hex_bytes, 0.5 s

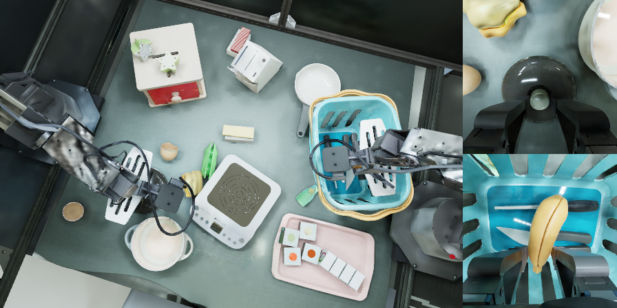R 295 664 137, -1 100 9, -9 -9 99, 25. L -203 686 78, 1 100 0, -30 0 -96, 25. Camera 719, 1 97 23, 100 -1 0

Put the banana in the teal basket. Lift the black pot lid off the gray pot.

7FC7EF86C800800800FFF800800800800800800FFF
